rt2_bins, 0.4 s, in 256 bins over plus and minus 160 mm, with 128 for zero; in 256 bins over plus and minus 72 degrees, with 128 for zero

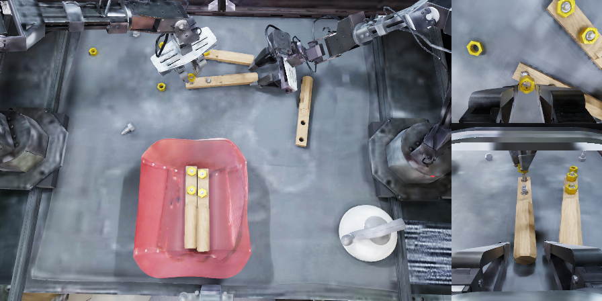R 219 -88 22, -10 84 -53, 99 10 -2, 40. L 193 69 56, 0 -2 -100, 57 -82 2, 18. Camera -246 -27 831, 30 1 -95, 3 -100 0

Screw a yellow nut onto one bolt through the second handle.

0 128 128 128 128 128 128 95 128 129 122 130 129 133 255
